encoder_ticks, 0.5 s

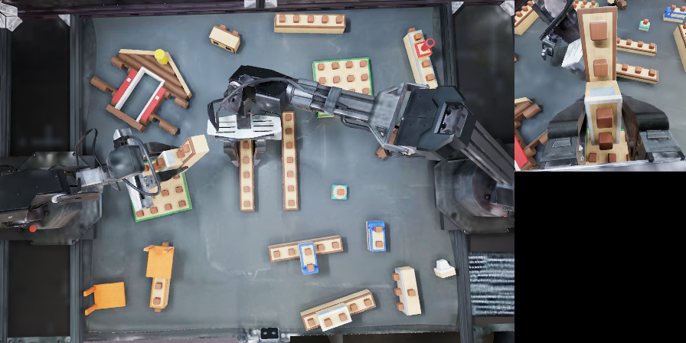R joints -22 49 -28 33 83 62, 71 44 18, -57 1 -82, 1 100 0, 31. L joints 9 -29 74 157 16 -165, 69 173 114, 23 -84 -49, -96 -28 4, 31. Camera -8 15 856, 7 1 -100, -3 -100 -1
1793,2602,1727,2420,2993,2749,31,2147,1719,2894,3838,2231,174,31

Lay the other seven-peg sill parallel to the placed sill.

1793,2609,1736,2425,2982,2733,0,2147,1719,2894,3838,2231,174,0
